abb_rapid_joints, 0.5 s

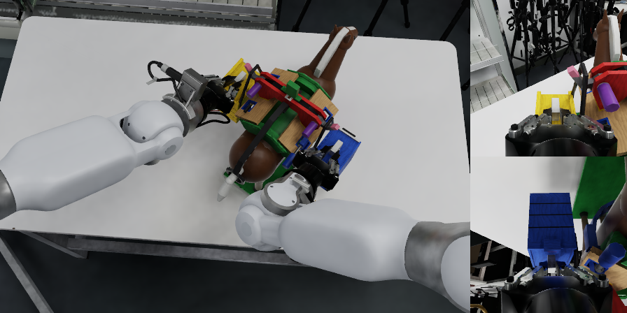R joints 71 69 -112 118 -16 -39 -72, 538 -232 198, 65 -50 -57, 59 81 -4, 12. L joints -55 -65 100 -90 -123 8 -14, 689 -29 202, 67 -47 -57, -59 -81 -4, 12. Camera 184 -41 1081, 35 1 -94, 4 -100 0
T_ROB_R: MoveAbsJ [70.7,68.7,-112.5,117.5,-16.0,-38.9,-72.0], vmax, fine, tool0;
T_ROB_R: g_MoveTo 12.0;
T_ROB_L: MoveAbsJ [-55.3,-65.3,99.9,-90.0,-122.8,7.7,-13.6], vmax, fine, tool0;
T_ROB_L: g_MoveTo 11.7;

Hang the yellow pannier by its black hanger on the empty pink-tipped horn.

T_ROB_R: MoveAbsJ [69.5,69.4,-112.8,116.8,-16.1,-39.7,-71.5], vmax, fine, tool0;
T_ROB_R: g_MoveTo 0.0;
T_ROB_L: MoveAbsJ [-54.4,-65.7,100.2,-90.4,-122.4,6.9,-14.1], vmax, fine, tool0;
T_ROB_L: g_MoveTo 0.0;
